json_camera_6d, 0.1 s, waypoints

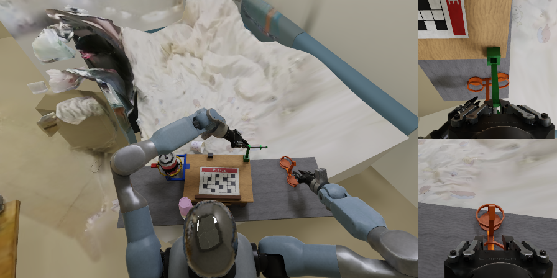R 461 172 1226, -12 -18 98, 98 -18 9, 31. L 193 38 1145, 72 40 57, 2 -83 56, 12. Camera 1296, -2 -56 -83
{"right": {"position": [0.461, 0.172, 1.226], "rotation": [-0.155, -0.967, -0.202, 0.980, -0.175, 0.089], "gripper": 0.031}, "left": {"position": [0.193, 0.038, 1.145], "rotation": [-0.695, 0.391, 0.604, 0.016, -0.831, 0.557], "gripper": 0.012}}

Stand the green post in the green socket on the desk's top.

{"right": {"position": [0.460, 0.172, 1.226], "rotation": [-0.153, -0.967, -0.202, 0.981, -0.174, 0.090], "gripper": 0.032}, "left": {"position": [0.192, 0.038, 1.145], "rotation": [-0.695, 0.384, 0.608, 0.021, -0.834, 0.551], "gripper": 0.000}}
